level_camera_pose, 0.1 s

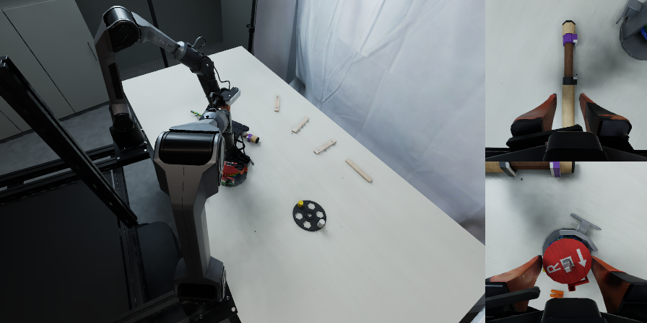R -36 630 477, 9 99 15, 84 0 -54, 82. L -66 642 698, 29 94 -16, -52 1 -86, 38. Camera 688, 1 79 61, 100 -1 0
R491658369509599515584500446082 L484660425529594484448501414038

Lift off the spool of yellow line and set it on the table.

R491652370509598516584501446041 L484660425529594484448501414039
